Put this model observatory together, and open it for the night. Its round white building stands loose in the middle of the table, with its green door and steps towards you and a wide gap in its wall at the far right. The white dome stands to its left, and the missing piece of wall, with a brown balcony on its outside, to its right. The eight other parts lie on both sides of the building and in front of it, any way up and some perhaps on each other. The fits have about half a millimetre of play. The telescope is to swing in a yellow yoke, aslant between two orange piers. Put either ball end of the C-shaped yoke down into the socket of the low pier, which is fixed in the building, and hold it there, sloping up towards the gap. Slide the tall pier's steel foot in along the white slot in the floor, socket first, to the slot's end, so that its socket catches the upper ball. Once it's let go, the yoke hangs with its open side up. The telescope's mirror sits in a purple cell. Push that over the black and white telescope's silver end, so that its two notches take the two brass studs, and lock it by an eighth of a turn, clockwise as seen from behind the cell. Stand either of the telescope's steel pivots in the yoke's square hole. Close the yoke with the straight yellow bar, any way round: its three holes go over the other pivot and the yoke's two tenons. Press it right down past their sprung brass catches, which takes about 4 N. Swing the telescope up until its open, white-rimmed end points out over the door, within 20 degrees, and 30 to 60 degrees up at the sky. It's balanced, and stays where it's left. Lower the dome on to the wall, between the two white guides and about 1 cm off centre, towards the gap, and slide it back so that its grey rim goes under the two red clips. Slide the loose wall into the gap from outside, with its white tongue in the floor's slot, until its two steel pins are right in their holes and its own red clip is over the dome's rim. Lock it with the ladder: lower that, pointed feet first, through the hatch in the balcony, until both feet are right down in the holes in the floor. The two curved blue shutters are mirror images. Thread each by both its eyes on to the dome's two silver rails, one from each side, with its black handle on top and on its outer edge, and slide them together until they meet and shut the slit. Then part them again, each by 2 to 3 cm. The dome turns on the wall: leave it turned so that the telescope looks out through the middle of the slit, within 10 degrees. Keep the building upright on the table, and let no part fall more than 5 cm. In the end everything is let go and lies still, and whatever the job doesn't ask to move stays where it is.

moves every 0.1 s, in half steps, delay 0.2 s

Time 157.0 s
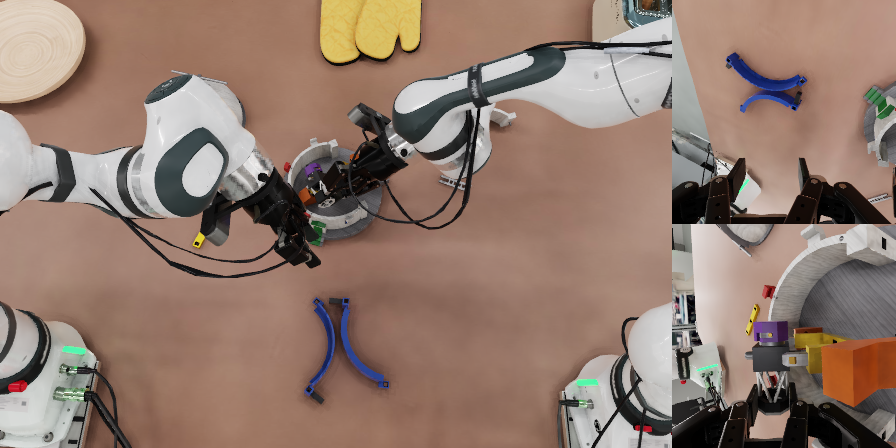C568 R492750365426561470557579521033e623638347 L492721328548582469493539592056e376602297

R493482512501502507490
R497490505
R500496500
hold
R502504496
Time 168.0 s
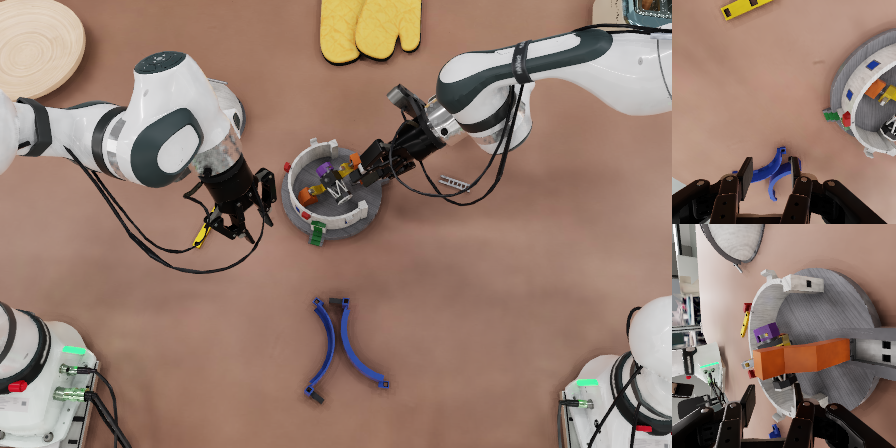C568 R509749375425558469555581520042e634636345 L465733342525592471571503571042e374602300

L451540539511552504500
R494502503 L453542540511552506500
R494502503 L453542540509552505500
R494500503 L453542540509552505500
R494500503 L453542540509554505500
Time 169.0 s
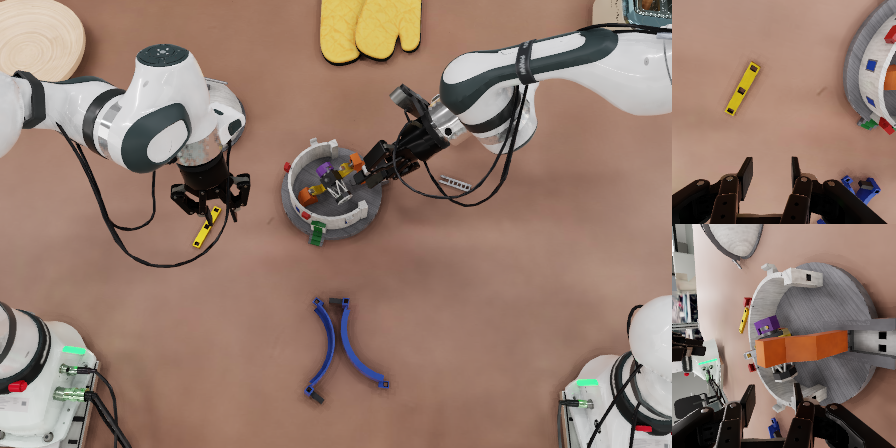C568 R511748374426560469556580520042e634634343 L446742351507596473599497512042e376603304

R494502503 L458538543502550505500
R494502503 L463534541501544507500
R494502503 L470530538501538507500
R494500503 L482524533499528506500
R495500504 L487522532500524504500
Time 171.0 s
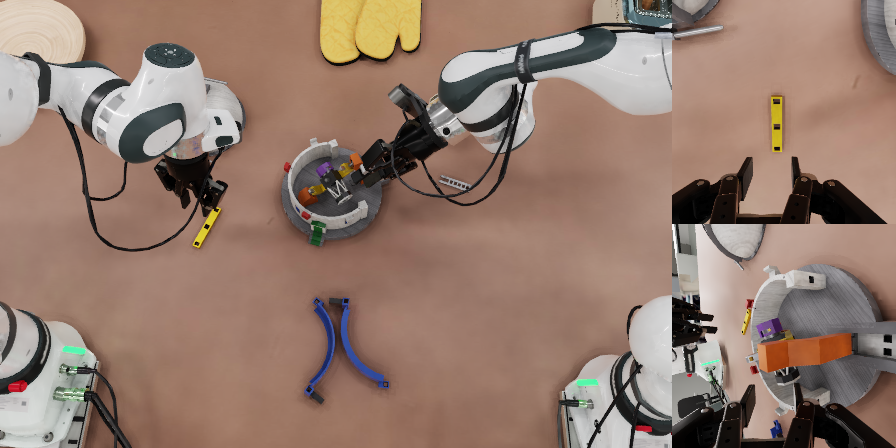C568 R510748374425558469555581520042e634635344 L432750360491597476592499460042e380605310

hold
L502498496
L501494494
L498494495
L497494496
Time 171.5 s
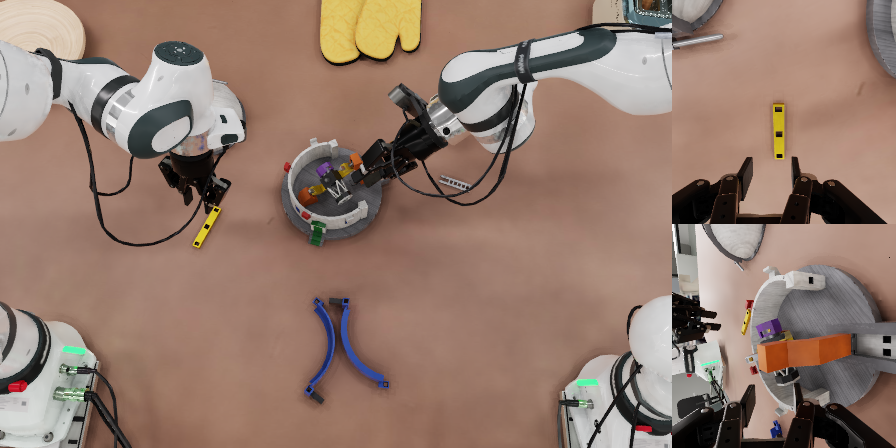C568 R510748374425558469555581520042e634635344 L432752362489596476591500459042e382606313

L497494496
L497494496
L497494496
L497494496
L497494496
L497496496
L496498495
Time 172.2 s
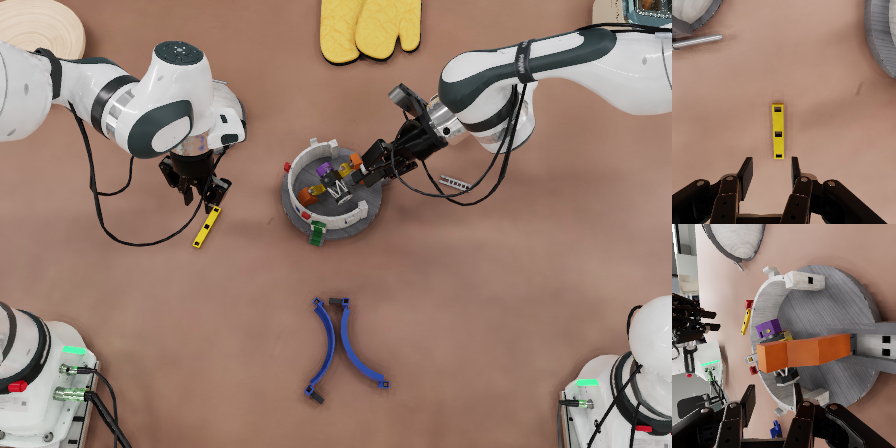C568 R510748374425559469555581520042e634635344 L433752362490596476591500459042e382606313

L496500495
L497502496
hold
hold
hold
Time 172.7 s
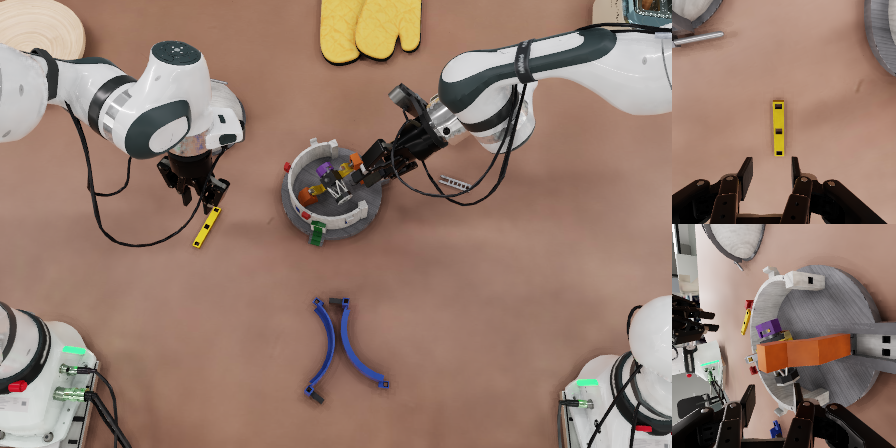C568 R510748374425559469555581520042e634635344 L432751362490596476591500459042e382606312

hold
L504510502
L504518505
L507538508
L511558513
L513576514
L516586513502498501500
L515574510
L514568508
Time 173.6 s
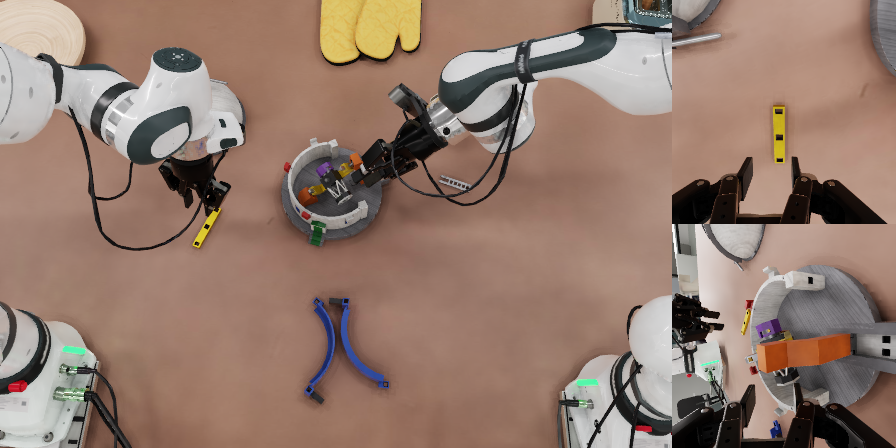C568 R510748374425559469555581520042e634635344 L432756362490597477591500459042e383607314

L513556505
L515548506
L513542505
L513540505
L512540502
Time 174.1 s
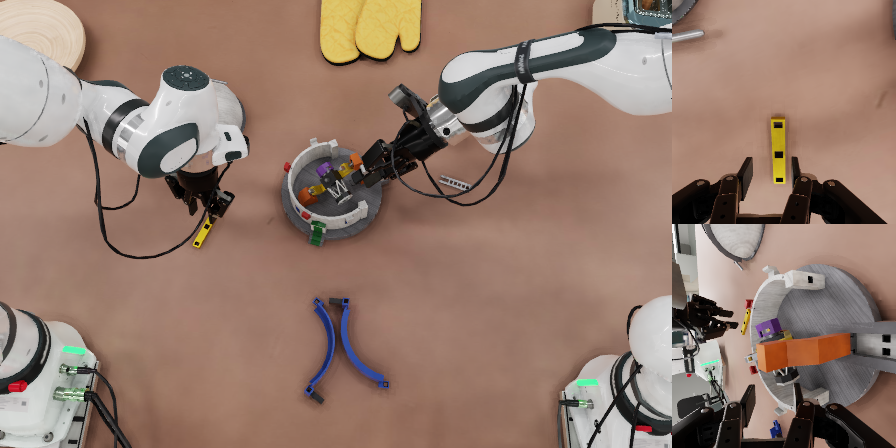C568 R510748374425559469555581520042e634635344 L432764362489597478591501459042e389610319

L512536502
L512536502
L512536502
L512532502
L512530502
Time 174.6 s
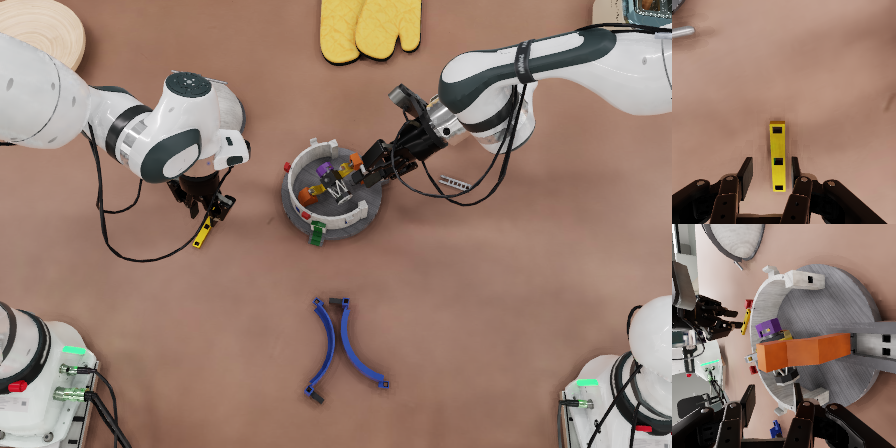C568 R510748374425559469555581520042e634635344 L432768362488597478591502459042e391611321

L512526502
L512524502
L512522502
L512522502
L511520504
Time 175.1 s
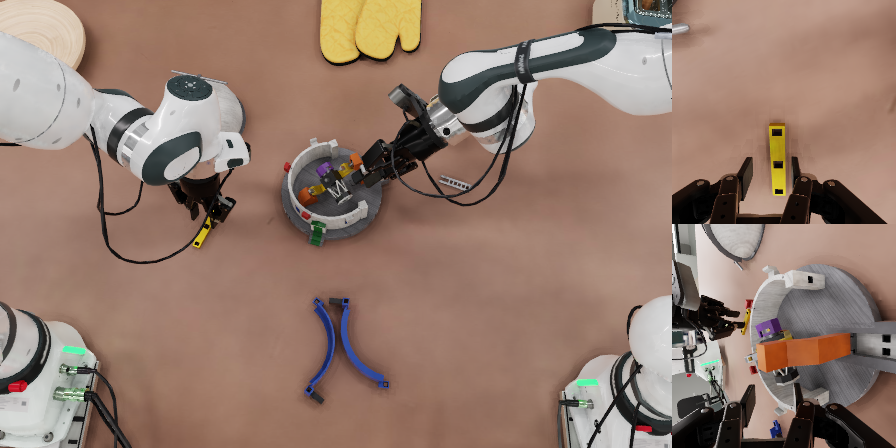C568 R510748374425559469555581520042e634635344 L432769362488597478591502459042e392612321

L509516505
L509508505
L507502504
L504498502
L500494500
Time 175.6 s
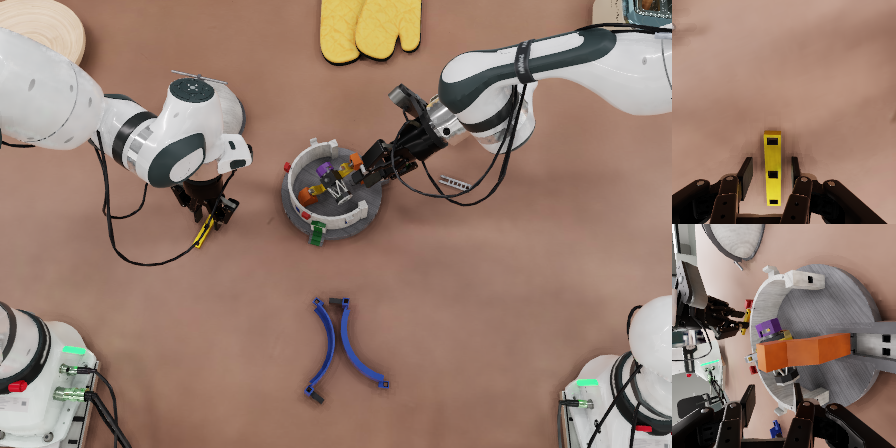C568 R510748374425559469555581520042e634635344 L433772362490597477592501461042e394613323

L499494497
L497494496
L497494496
L497494496
L497494496
L497494496
L497494496
L497494496
L497494496
L497496496
L497496496
L497498496
L496498498
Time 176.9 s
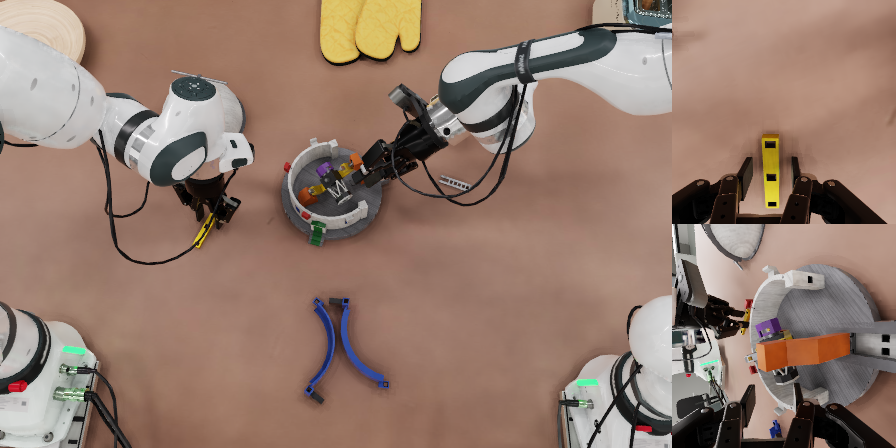C568 R510748374425559469555581520042e634635344 L434772362490597477592500460042e394614324

L496500498
L496500498
hold
hold
hold
hold
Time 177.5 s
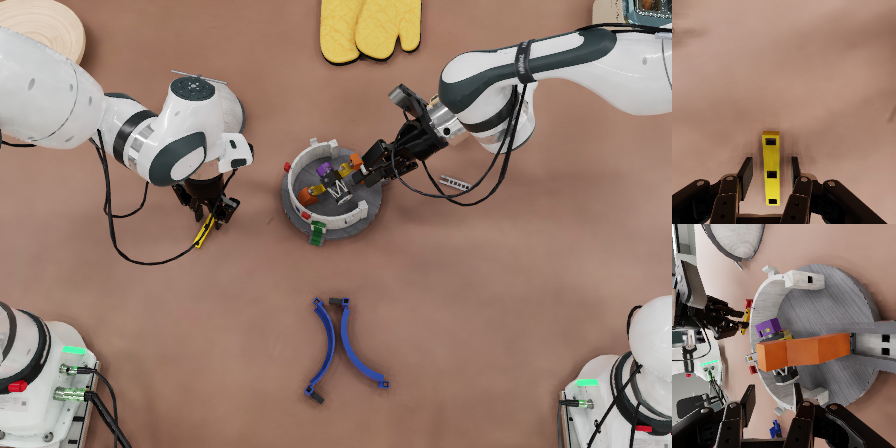C568 R510748374425559469555581520042e634635344 L433772362490597477592500460042e394613323

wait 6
L499502502500500500460
L499502502500500500460
L499502502500500500460
L500502500500500500476
L500502500500502500485
L500502500500502500485
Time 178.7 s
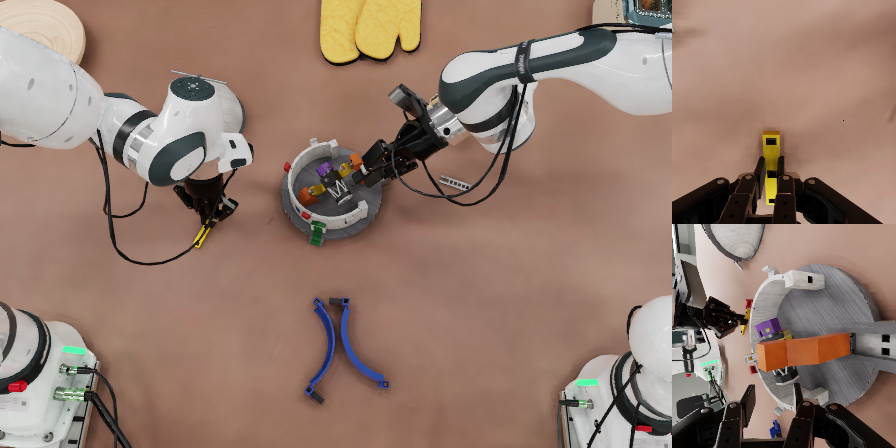C568 R510748374425559469555581520042e634635344 L433772362490597477592500460016e394613323

L500502500500500500485
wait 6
L500496500
L500492500
L500472500
L500452500
L500430500
L499412497
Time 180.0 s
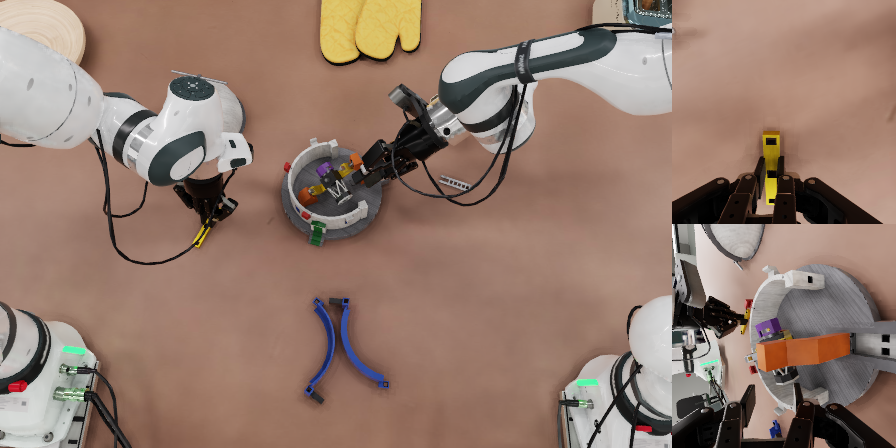C568 R510748374425559469555581520042e634635344 L433771362490597477592500460016e393613323

L497416496
L496426495
L493452496
L490472497
L490488497
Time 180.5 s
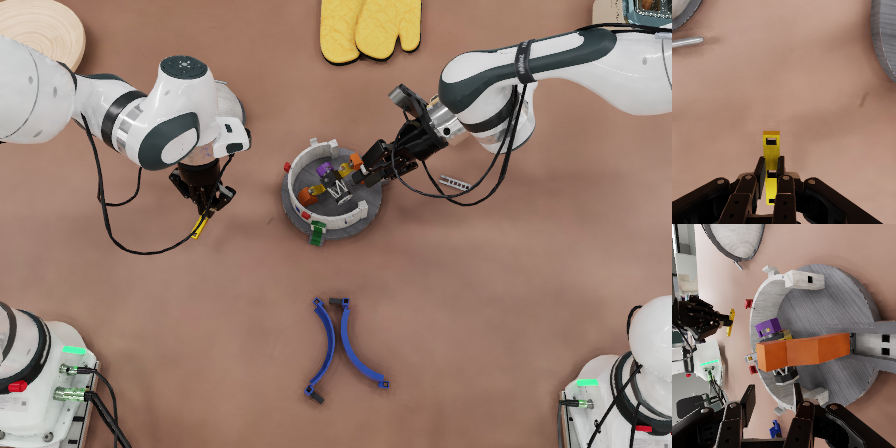C568 R510748374425559469555581520042e634635344 L435759362492597476592498460016e387608317

L491494500501500507490
L491494500502500505490
L493494501502500505490
L494494503
L496494503
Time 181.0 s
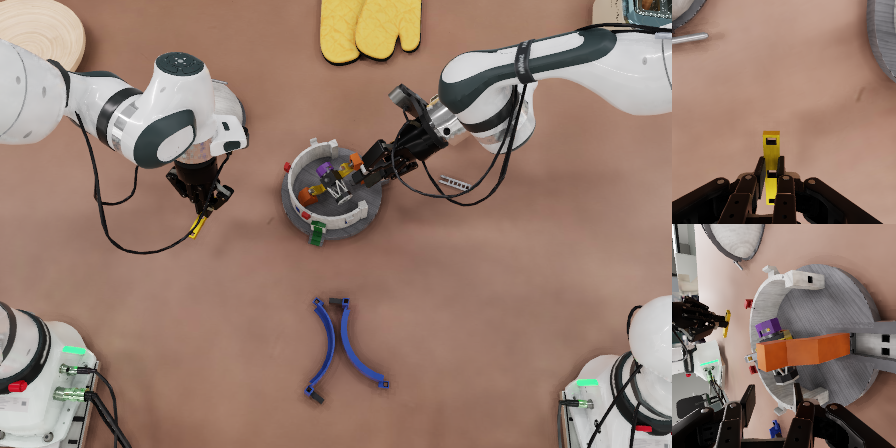C568 R510748374425559469555581520042e634635344 L434758362492597476592498460016e385607315

L498494504
L501494503
L501496503
hold
hold
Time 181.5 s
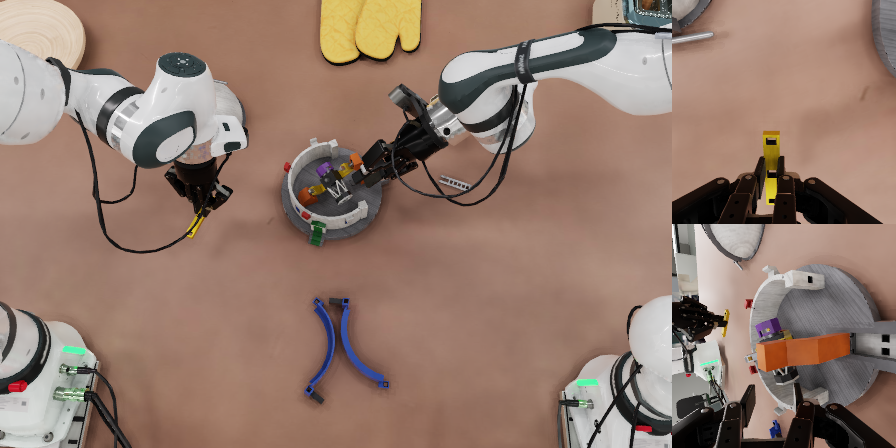C568 R510748374425559469555581520042e634635344 L433757362490597477592500460016e385607315

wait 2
R512496500500500496500 L510498503501504498490
R523490499502500492500 L519494506503508495490
R549478498507500483500 L540488511507516488490
R575468493512498475500 L559480517508524482490
R569468490511498476500 L551484515507520483490
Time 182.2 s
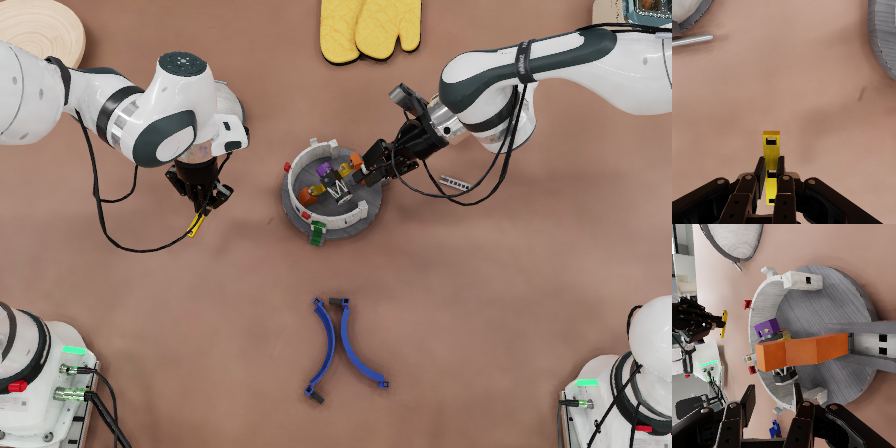C568 R511748375426560469557580520042e634633343 L434756362490597477591500459016e385607315

R581462485511498472500 L559482517509522480490
R588460482512498470500 L566482516510524478490
R593460480511498467500 L573480517509526475490
R599458482512498466500 L586476518511528472490
R601458483512498466500 L597472519513532468490
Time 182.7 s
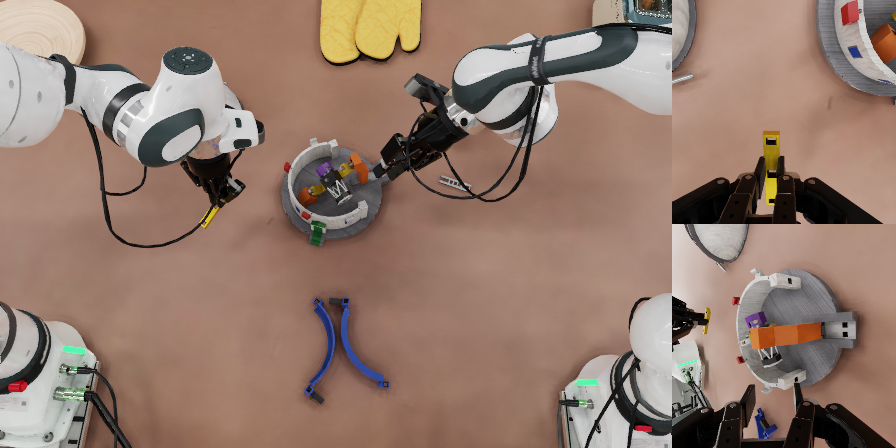C568 R522743375435572474567570525042e632621331 L443752365496599484584495447016e384607313

R582468484511498472500 L582478513510526474490
R565474486510498478500 L584478514512526475490
R549480486508498482500 L587476516514528474490
R531484490504500489500 L577480513513524477490
R517488494 L582478513514526475490
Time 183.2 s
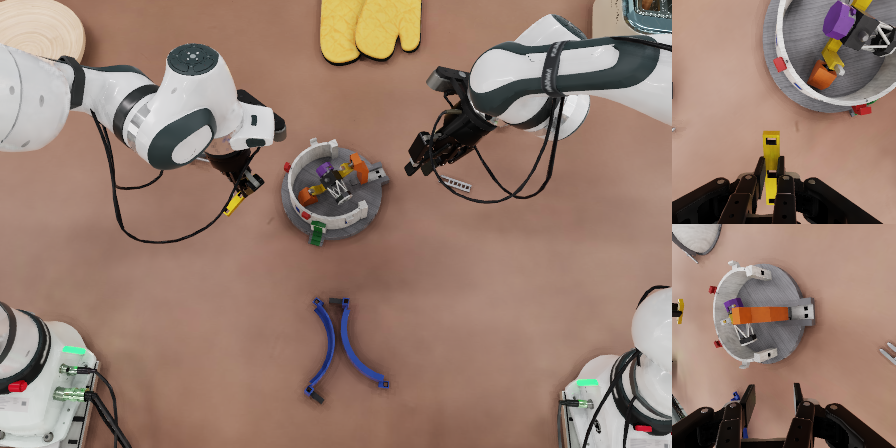C568 R537737374449583479578555530042e626609313 L456747369507600493572490431016e385606312

R506490494 L589476517516530475490
R500490496 L576482515513524477490
R496490495 L582482518514526478490
R496488495 L582484520516526479490
R495488497 L576488519515524481490
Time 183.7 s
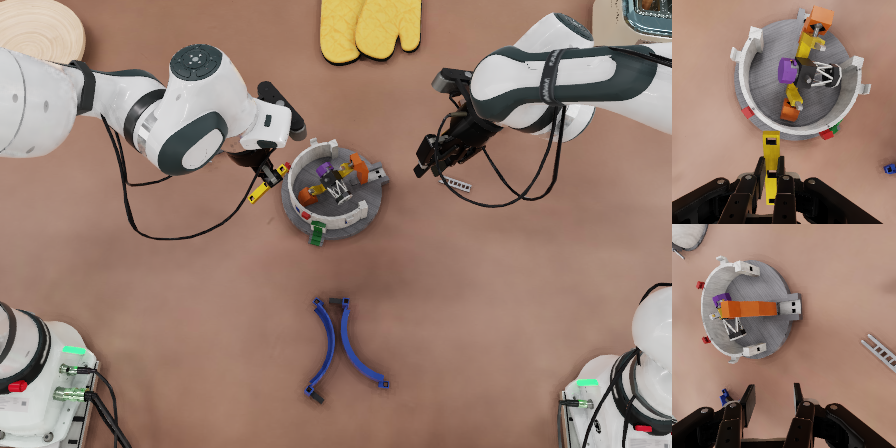C568 R541736373454586480581550530042e622607307 L469742372518598501557490419016e386606311

R496490500 L574496518511520483490
R497494501 L568506517510518485490
R499496502 L563512519509516487490
L557516518507512488490
L545520513503508490490
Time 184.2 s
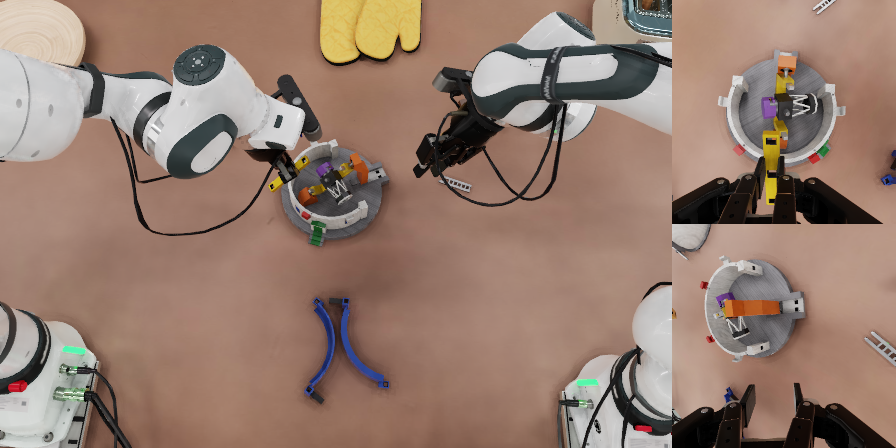C568 R540735372453586480581551529042e622606306 L479737375527596508544495410016e387607311

L539522512502506492490
L536522513502504492490
L538522514502504492490
L539524512502504492490
L533524511501504494490
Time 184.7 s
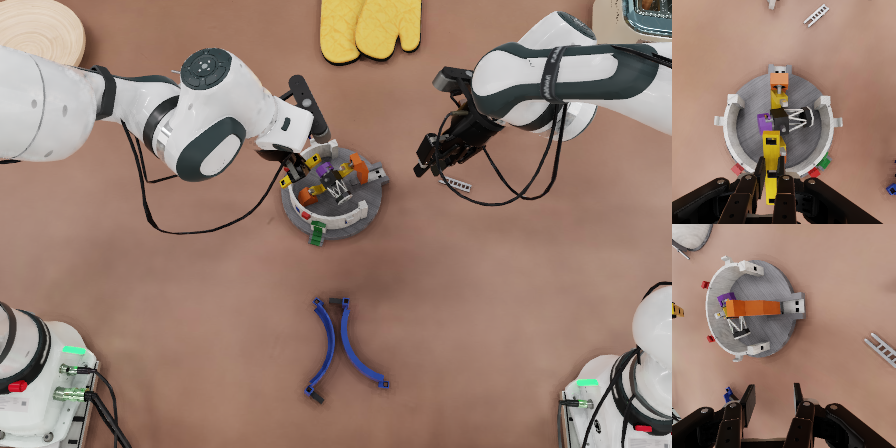C568 R540735373453586480580551530042e622606305 L484737376531595510539497408016e389608312

L531526510499502493490
L528528511
L525526509
L523522508
L520520509
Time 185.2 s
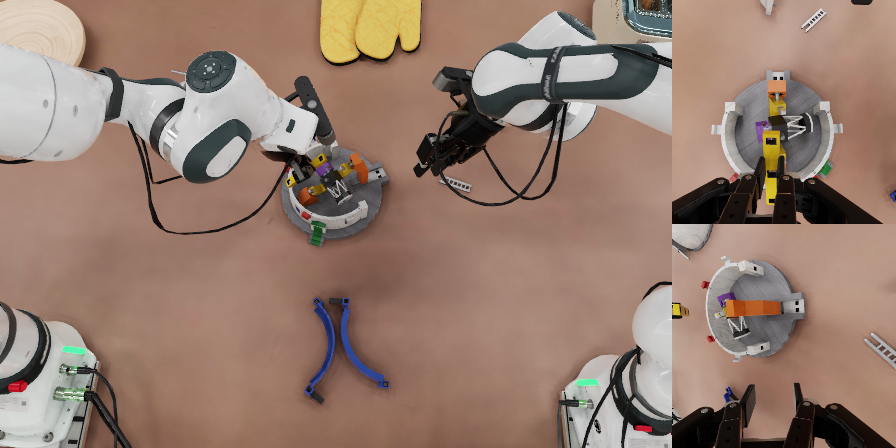C568 R540735373453586480580551530042e622606305 L486738376532594511538498407016e391609313

L518518508
L518518508
L518518508
L516518509
L510514508
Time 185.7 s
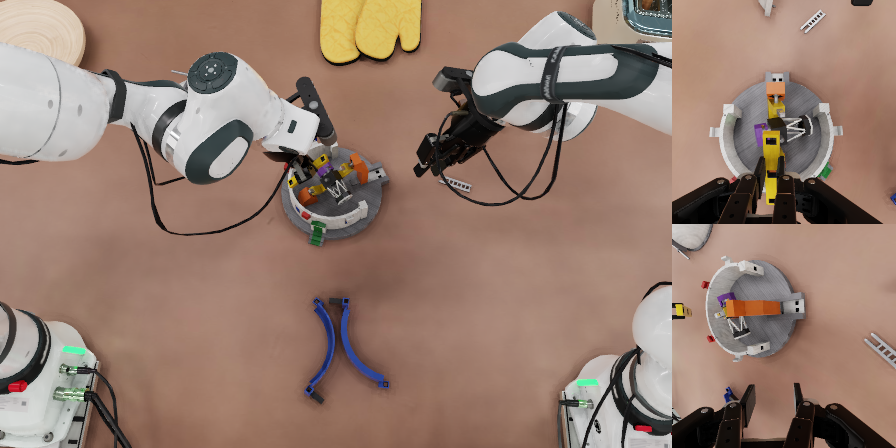C568 R540735373453586480580551530042e622606305 L488739377533594510537497407016e392609314

L505508507
L500500504
L499494502
L496492498
L496494495
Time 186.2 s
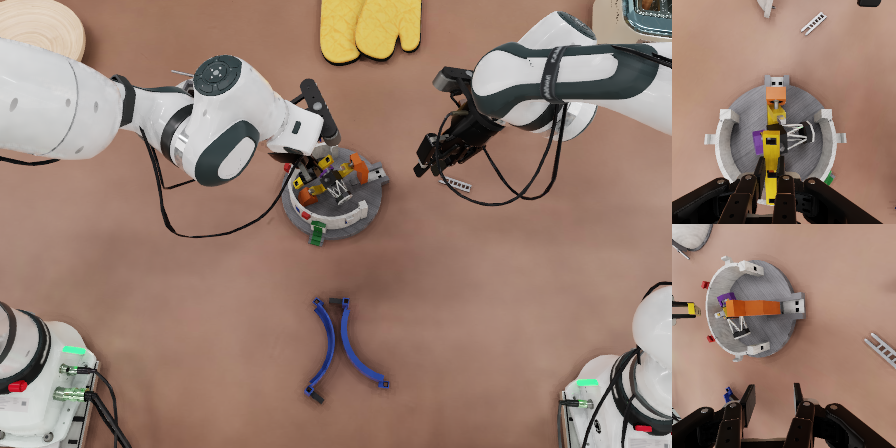C568 R540735373453586480580551530042e622606305 L490741378534593510538496407016e394611317

L496496495
L495496497
L495496497
L495496497
L495496497
L495496497
L493496496
L493498496
L493498496
L493500496
L493500496
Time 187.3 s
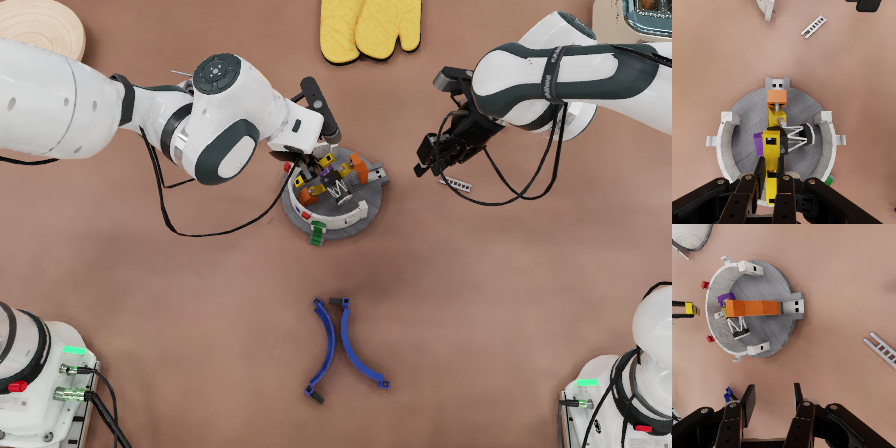C568 R540735373453586480580551530042e622606305 L490741378535593510538496407016e394611316

L495502497
hold
hold
hold
hold
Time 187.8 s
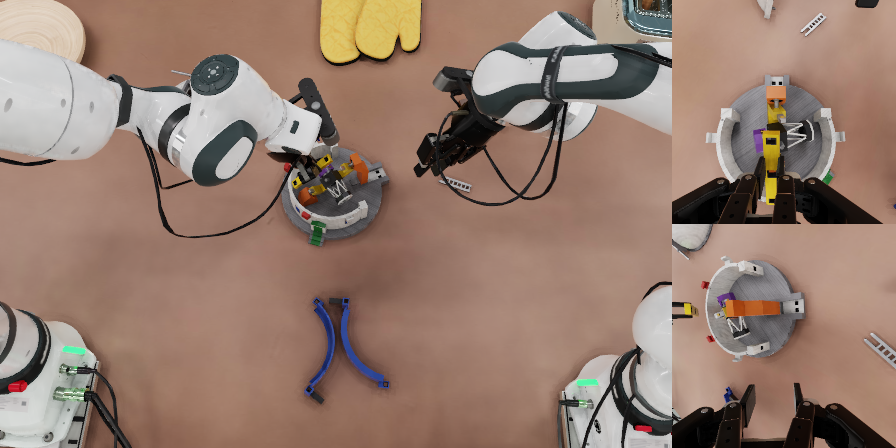C568 R540735373453586480580551530042e622606306 L489741378534593510538496407016e394610316

L503500499504498502490
L505502498507494504490
L508504493514488508490
L514506487522484510490
L519506483528480511490
L523506479529480509490
L525510484528482507490
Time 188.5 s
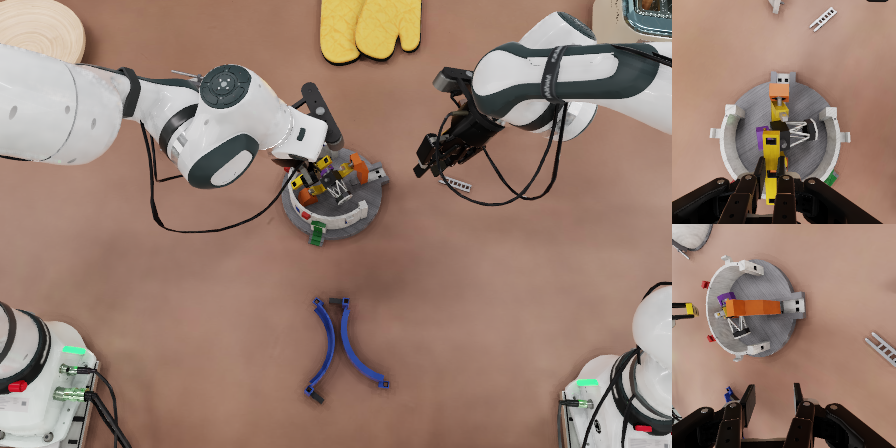C568 R540735372452585480580552530042e622606306 L489741377528594517543504410016e395610314

L525514491524486506490
L521520503518490505490
L520526513513494505490
L521524521510498503490
L522522526509500500490
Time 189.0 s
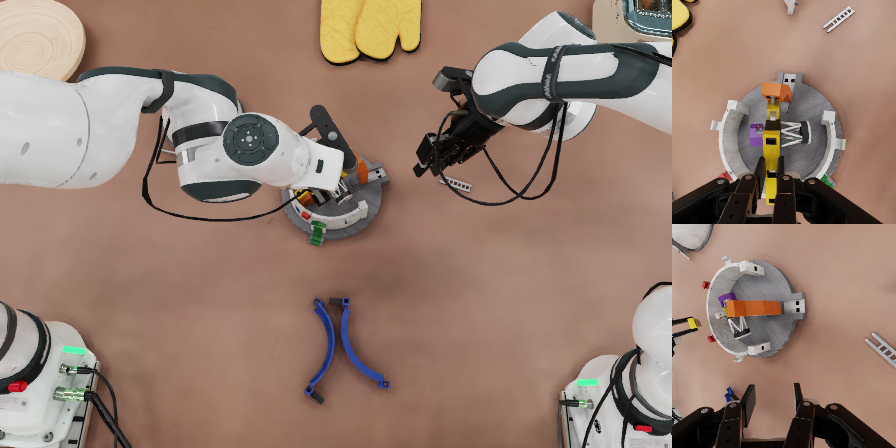C568 R540735373452585480580552530042e622606306 L491742372521593531552517416016e399610307

L527522526509502500490
L529520525509502500490
L532520525507502499490
L531518522507502499490
L530518521508502498490
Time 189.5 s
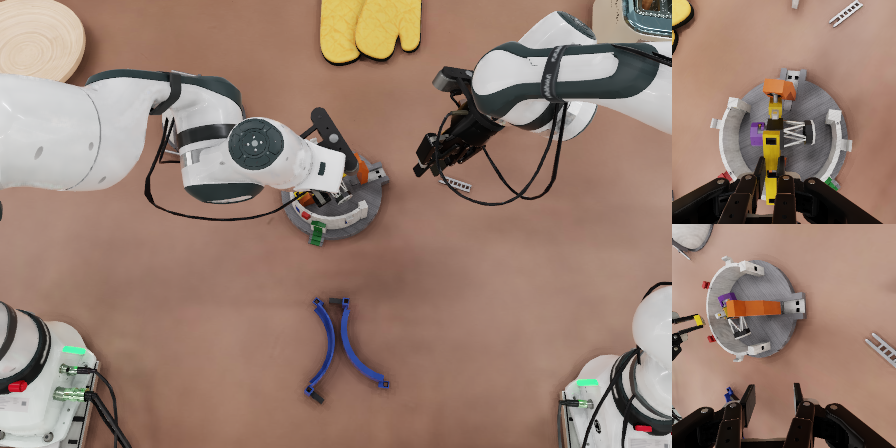C568 R540735373452585480580552530042e622606306 L490744373520593532552518417016e401611307

L529516518508502498490
L527514517508502498490
L527512517508502498490
L527510517508502498490
L527510517508502498490
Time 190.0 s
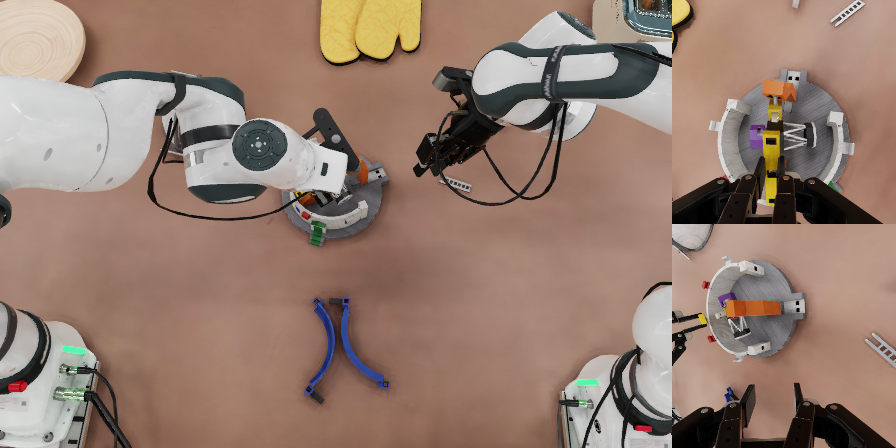C568 R540735373452585480580552530042e622606306 L491745374519592533553518417016e403612307

L523510513505502498490
L517510507
L510506503
hold
L498496499
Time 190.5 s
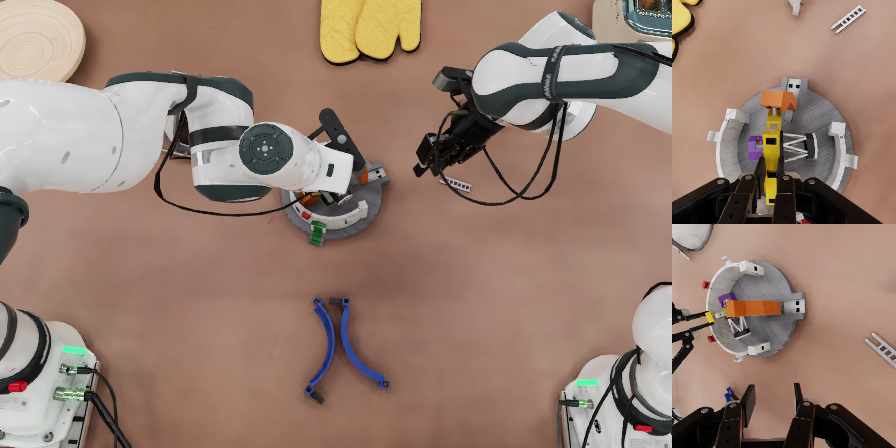C568 R540735373452585480580552530042e622606306 L494746376520591535552520417016e405614308

L496494500
L495494497
L495494497
L496494495
L496494495
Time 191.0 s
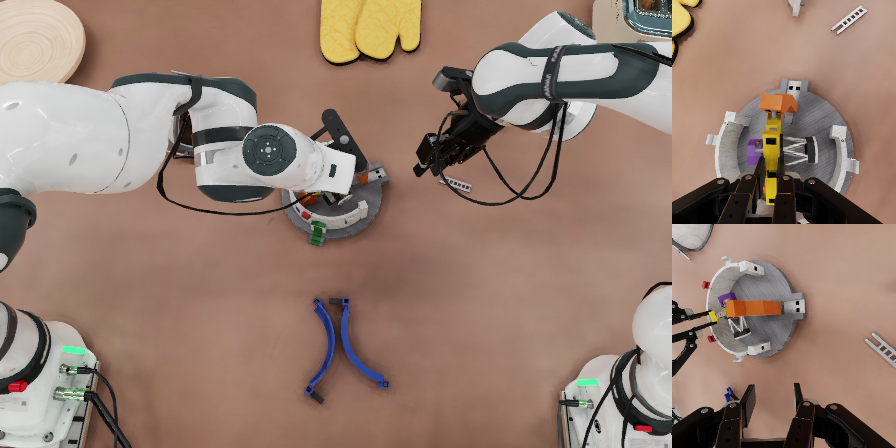C568 R540735373452585480580552530042e622606306 L495747376520591536552521417016e407615308

L496494495
L496494495
L496496495
L496498495
L493500496
L493502496
L493502496
L495502497
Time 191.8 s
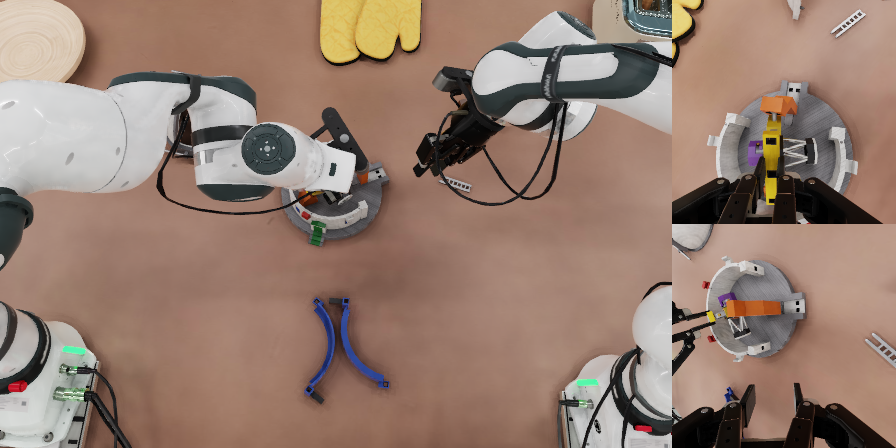C568 R540735373452585480580552530042e622606306 L495746376521591536552520417016e406614308

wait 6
L502504501
L504504502502500501490
L504506505504498502490
L504508505
L506510506
L508512507505496503490
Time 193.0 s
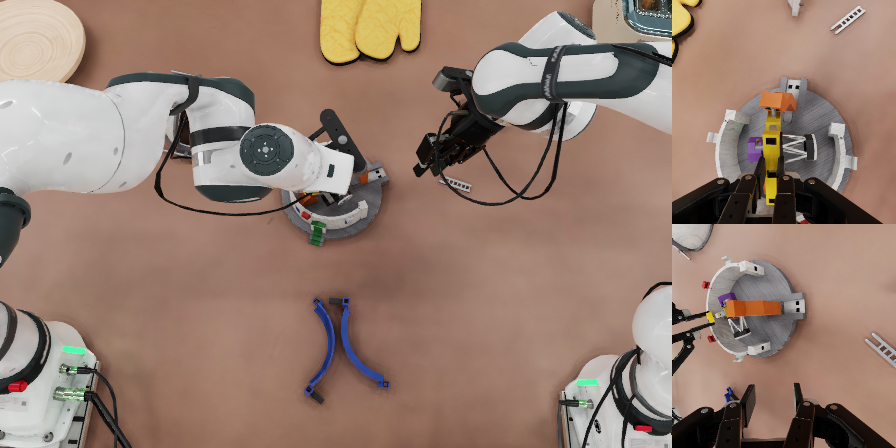C568 R540735373452585480580552530042e622606306 L494746376521591535552521417016e406614308

L510512508505496503490
L510512508505496503490
L510510510
L511510513
L510510515
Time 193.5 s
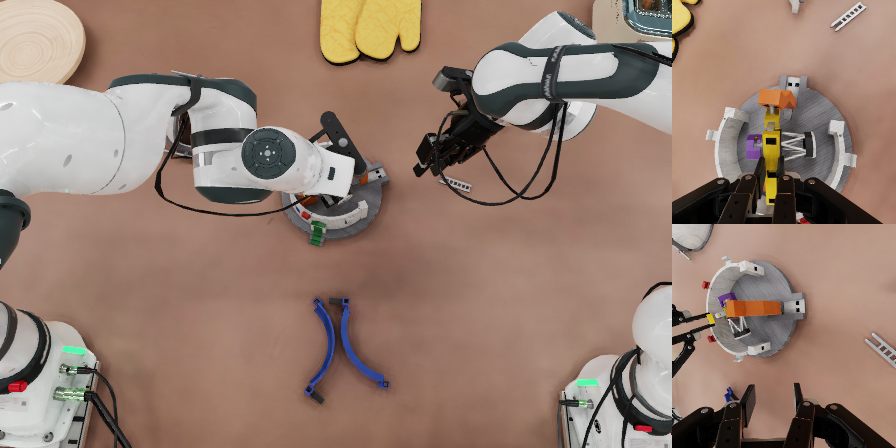C568 R540735373452585480580552530042e622606306 L494747375519591536552521417016e406614307

L513510514
L514510512
L513508509
L510508508
L504504505
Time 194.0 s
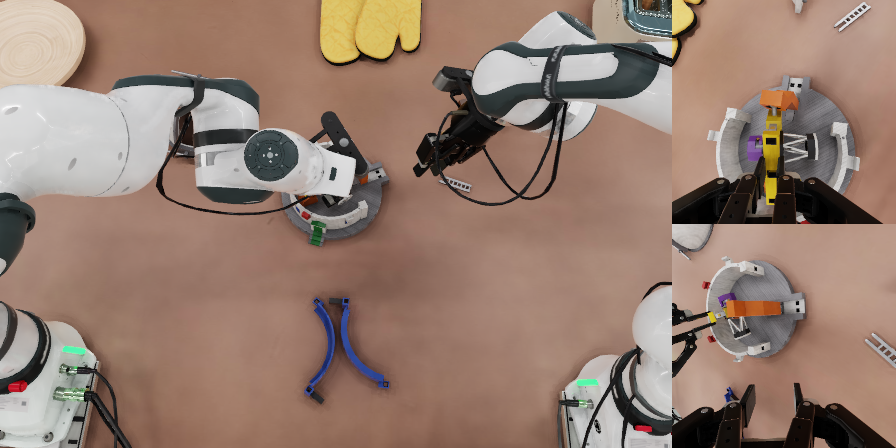C568 R540735373452586480580552530042e622606306 L494747376519591537553523418016e407615307

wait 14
L500498500
L500500500
L502502501
L503504504
L503506504
L504508505
L505512507
L507514508
L509516509
L510518510
L510520510
L512520511
L512520511
L512520511
